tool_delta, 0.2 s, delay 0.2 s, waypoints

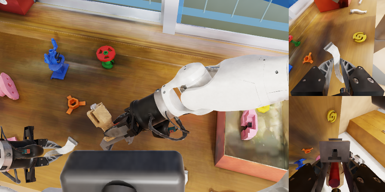R -94 644 268, -83 54 -17, -19 -55 -82, 30. L -266 774 245, 57 77 28, 12 26 -96, 17. Camera 854, -1 87 49, 100 1 0

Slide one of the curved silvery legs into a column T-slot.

R500500500500500500470 L532468484517513527483
